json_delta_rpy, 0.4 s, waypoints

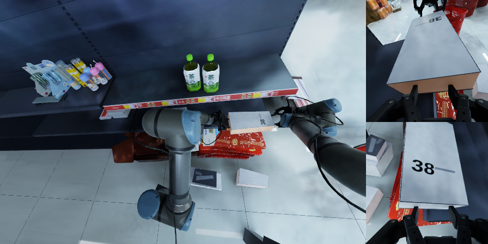R 759 -203 610, 5 62 -78, 89 33 31, 61. L 652 77 603, 39 -67 -63, -92 -34 -21, 61. Camera 121 39 1493, 42 35 -84, 38 -90 -19

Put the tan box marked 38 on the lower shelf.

{"right": {"position": {"x": 23.7, "y": 11.8, "z": -2.3}, "rotation": {"roll": 0.3, "pitch": 0.2, "yaw": 0.4}, "grip": 0.69}, "left": {"position": {"x": 25.7, "y": 5.2, "z": 1.7}, "rotation": {"roll": -0.3, "pitch": -0.7, "yaw": 0.0}, "grip": 0.68}}
